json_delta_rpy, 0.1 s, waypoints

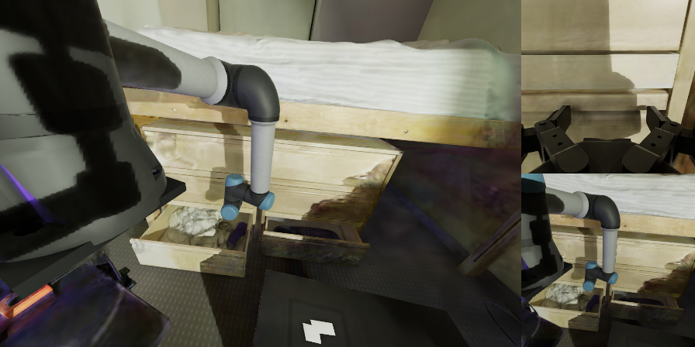R 674 166 -716, 95 27 -14, 28 -96 0, 85. Camera -62 -218 -172, 82 31 -48, 39 -92 7

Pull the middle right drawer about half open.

{"arm": {"position": {"x": -4.9, "y": -2.3, "z": 2.1}, "rotation": {"roll": 0.2, "pitch": -0.5, "yaw": -0.7}}}
